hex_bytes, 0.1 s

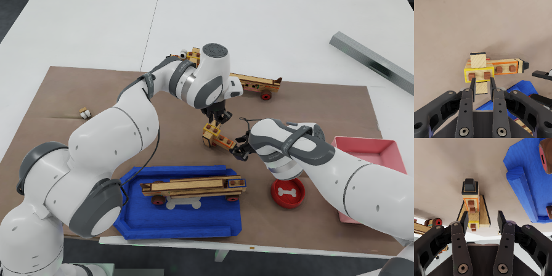R 123 861 480, -56 76 33, -51 0 -86, 52. L 44 822 562, 4 100 1, 82 -2 -57, 26. Camera 975, 2 86 51, 100 -2 0

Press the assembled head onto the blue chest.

7DB7F67E87D084475603478482D7BE7CF85D8A23AB
